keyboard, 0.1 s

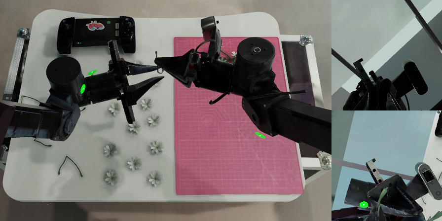R -2 595 379, -93 13 34, 21 95 22, 1. L -8 638 380, 95 3 30, -21 -67 71, 17. Camera 845, 1 91 42, 100 -1 0

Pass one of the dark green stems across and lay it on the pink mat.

R> d13 f3 s6 l1 x1 L> a13 f4 s1 j1
